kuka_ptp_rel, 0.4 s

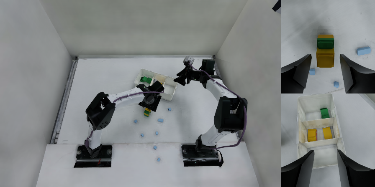R joints -3 94 65 -10 -57 -34, 412 -193 183, 46 82 -34, 87 -49 -1, 44. L joints -53 112 85 -44 -9 -25, 261 -16 68, 32 -16 -93, -44 -90 0, 58. Camera -179 38 963, 52 0 -86, -1 -100 0

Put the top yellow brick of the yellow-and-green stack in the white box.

R: PTP_REL {A1 -0.07, A2 0.22, A3 0.18, A4 -0.17, A5 -0.20, A6 -0.07}
R: GRIP(68.1)
L: PTP_REL {A1 -0.18, A2 0.07, A3 0.20, A4 -0.33, A5 -0.35, A6 -0.09}
L: GRIP(3.5)
